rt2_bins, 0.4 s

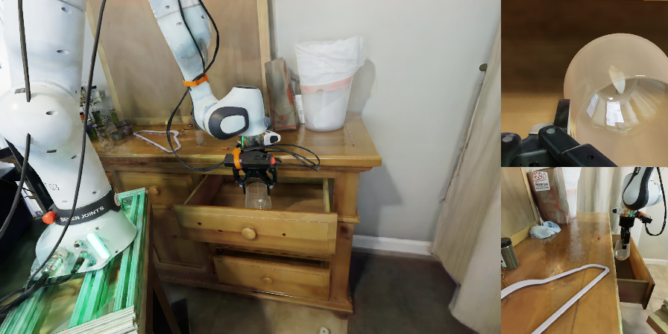R 435 81 -100, -1 0 -100, -83 56 1, 77. Camera 230 -579 348, 25 86 -45, 94 -33 -11

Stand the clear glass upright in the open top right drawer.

0 128 128 110 128 128 128 146
